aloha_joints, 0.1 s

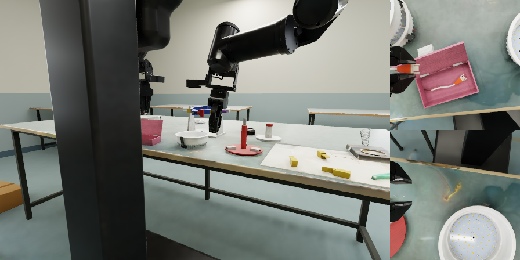R joints 2 -60 62 -144 42 64 67, 168 -183 91, -5 13 -99, 99 13 -3, 25. L joints 127 118 79 -150 -8 82 -51, 225 206 132, 0 0 -100, -99 14 0, 12. Camera -479 -451 212, 87 47 -18, 47 -88 0
[2.224, 2.062, 1.384, -2.612, -0.134, 1.439, -0.887, 0.11, 0.031, -1.046, 1.082, -2.521, 0.726, 1.110, 1.177, 0.23]

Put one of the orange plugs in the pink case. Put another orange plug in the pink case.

[2.257, 2.102, 1.403, -2.619, -0.131, 1.502, -0.873, 0.00, 0.077, -1.107, 1.021, -2.536, 0.658, 1.102, 1.131, 0.24]
